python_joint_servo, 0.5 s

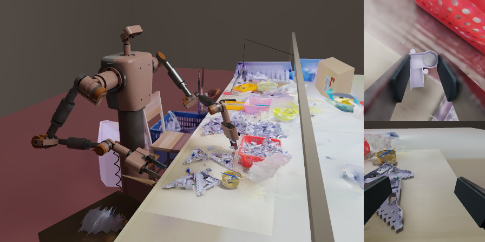R joints 60 -75 -80 -122 20 24 0, 370 -410 132, 94 0 -35, -1 -100 -1, 78. L joints -132 -97 147 -61 -13 90 -90, 622 175 48, 26 16 -95, 62 -79 4, 32. Camera 942 -1679 895, -32 88 -34, 94 34 0
right.servo_j([1.048, -1.301, -1.389, -2.121, 0.341, 0.415, -0.005])
right.gripper.move(0.078)
left.servo_j([-2.309, -1.693, 2.560, -1.069, -0.228, 1.574, -1.570])
left.gripper.move(0.032)

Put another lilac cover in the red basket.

right.servo_j([1.051, -1.295, -1.387, -2.117, 0.345, 0.417, -0.003])
left.servo_j([-2.311, -1.548, 2.498, -1.402, -0.308, 1.499, -1.404])
left.gripper.move(0.021)
